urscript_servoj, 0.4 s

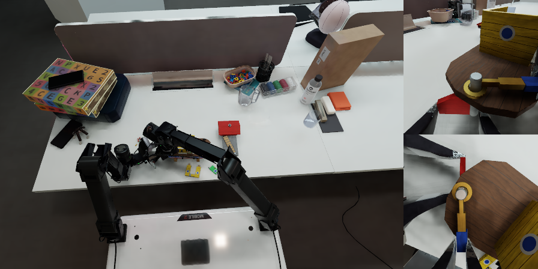R joints 55 135 126 -71 6 25, 306 91 85, 16 9 -98, 48 -88 0, 10. L joints -4 120 32 70 57 18, 363 134 38, 46 -87 -19, -88 -47 0, 41. Camera -124 -36 981, 50 -3 -87, -7 -100 -1
servoj([0.9538, 2.3547, 2.2066, -1.2366, 0.1082, 0.4416]) # right
rq_move(225) # right
servoj([-0.0739, 2.0941, 0.5547, 1.2135, 0.9876, 0.3063]) # left
rq_move(137) # left

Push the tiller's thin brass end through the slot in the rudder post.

servoj([0.9471, 2.3983, 2.2822, -1.2615, 0.1106, 0.4339]) # right
rq_move(255) # right
rq_move(169) # left
